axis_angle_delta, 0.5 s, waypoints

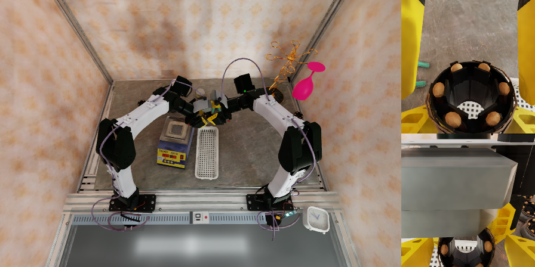R 343 -40 213, -1 88 -47, 100 1 -1, 63. L 339 -16 176, 1 -72 -69, -100 -4 3, 50. Camera -115 3 852, 49 0 -87, 0 -100 0

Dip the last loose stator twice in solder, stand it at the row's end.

right position: 0.1 -3.5 0.3; rotation: -0.11 -0.52 -0.85 4.6; gripper: 6.4
left position: -0.7 0.9 -0.1; rotation: 0.78 0.20 -0.59 2.6; gripper: 0.9
